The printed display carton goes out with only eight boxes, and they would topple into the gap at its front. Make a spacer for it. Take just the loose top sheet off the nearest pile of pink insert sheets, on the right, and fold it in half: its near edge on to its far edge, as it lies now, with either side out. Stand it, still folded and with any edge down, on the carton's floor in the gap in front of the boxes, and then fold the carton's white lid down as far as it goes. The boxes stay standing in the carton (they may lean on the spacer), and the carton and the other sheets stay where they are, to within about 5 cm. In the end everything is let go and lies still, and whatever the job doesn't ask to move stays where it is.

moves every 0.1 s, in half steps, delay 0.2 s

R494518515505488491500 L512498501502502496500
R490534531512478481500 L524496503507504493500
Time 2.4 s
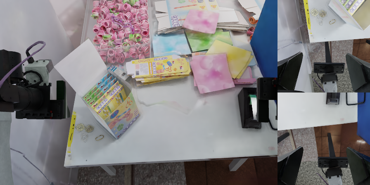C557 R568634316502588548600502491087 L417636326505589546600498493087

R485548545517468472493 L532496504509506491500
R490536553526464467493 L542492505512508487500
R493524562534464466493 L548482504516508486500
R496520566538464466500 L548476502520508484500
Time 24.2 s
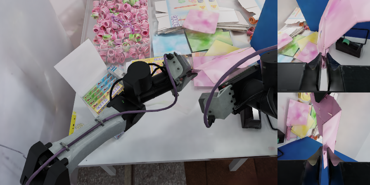C557 R541619339460554574474416548009 L524636354590502543543513411008

L503482490441500473492
L503476490441500471492
L503474490443500471492
L501476490443500471492
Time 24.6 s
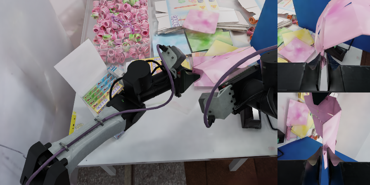C557 R541619339460554574474416548009 L526635352590502543543485411008

L501474490443500473492
L501470492441500471492
L499466492443500471492
L499466492443500471492
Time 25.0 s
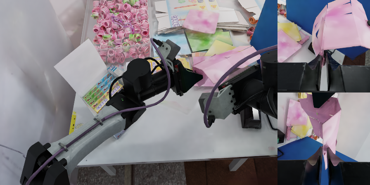C557 R541619339460554574474416548009 L527633350590502543540458419008

L499466490443502471492
L499462490443502471492
L499460490443502471492
L499458490443502471492
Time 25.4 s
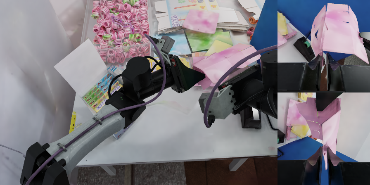C557 R541619339460554574474416548009 L528631348590502544534434433008

L497456490443502471492
L497454490443502471492
L497452490443502471492
L497458492458502477514
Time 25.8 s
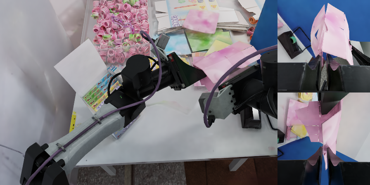C557 R541619339460554574474416548009 L528627347590503544525415453008

L495464493474502485512
L495470495485502490510
L494472497493502493500
L494474497495502493500
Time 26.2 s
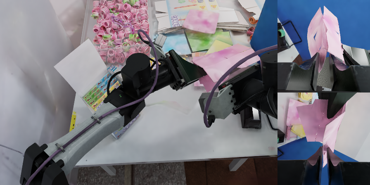C557 R541619339460554574474416548009 L529625346590503544519407468020

L494474497497502494500
L479478490495494491500
L466486482495488489500
L458490477495482489500
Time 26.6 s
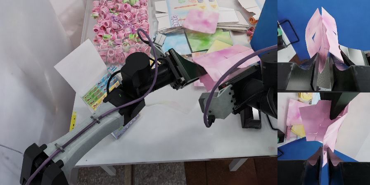C557 R541619339460554574474416548009 L529624346590503544517406471020

L462486479499482488500
L470478484500480486520
L473482489500478484520
L473488489498478486512
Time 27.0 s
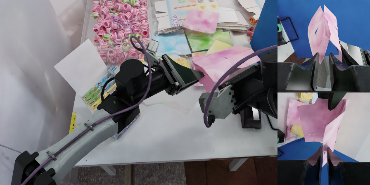C557 R541619339460554574474416548009 L524625343587503549516404477028

L480486486498480486500
L484484486494476483524
L485486486488470481524
L485490488484466478538
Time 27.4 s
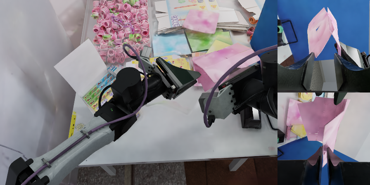C557 R541619339460554574474416548009 L521625342582502557514403483049

L483490492483462476524
L480488498488470481514
L480486502496478485500
L479484504501486490500
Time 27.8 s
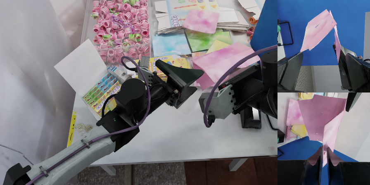C557 R541619339460554574474416548009 L522626340574503567509401494086

L484486498503490492500
L487488494505494495500
L487488492505494495500
L491488493505496495500
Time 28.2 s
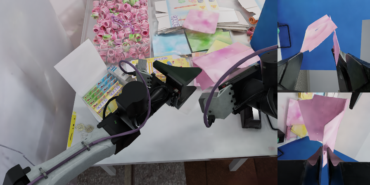C557 R541619339460554574474416548009 L521626341571502570507400496086

L495490493
L500496496
hold
hold
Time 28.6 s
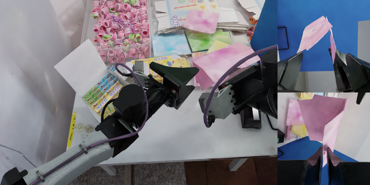C557 R541619339460554574474416548009 L519624341570499572504400494086

L500504500
L500506500
L500504500
L500504500
hold
